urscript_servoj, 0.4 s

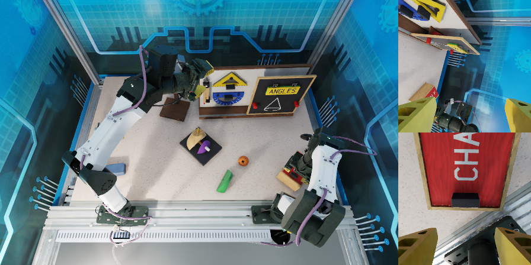R joints -30 63 48 -77 -1 12, 129 -375 123, -2 2 -100, -66 -76 0, 53. L joints -35 97 116 -44 18 -82, 342 -25 427, 49 -76 -42, 22 -35 91, 64. Camera -158 -4 961, 50 0 -87, -1 -100 -1
servoj([-0.5259, 1.0923, 0.8456, -1.3413, -0.0134, 0.2074]) # right
rq_move(110) # right
servoj([-0.6073, 1.6890, 2.0159, -0.7752, 0.3097, -1.4262]) # left
rq_move(80) # left

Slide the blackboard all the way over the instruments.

servoj([-0.5228, 1.1283, 0.8865, -0.9594, -0.1121, 0.0117]) # right
rq_move(139) # right
